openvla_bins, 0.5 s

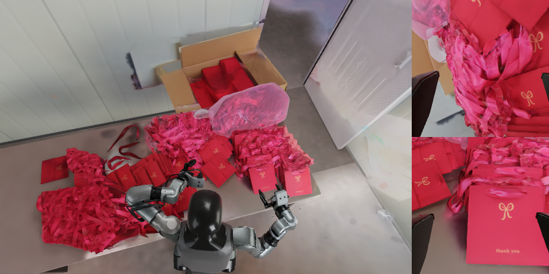R 297 246 1067, -32 -64 70, 95 -24 21, 82. L -63 153 1096, 34 -31 89, -22 90 39, 82. Camera 1186, 2 -50 -87

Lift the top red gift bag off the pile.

128 128 128 128 128 128 255 140 140 144 141 149 198 255
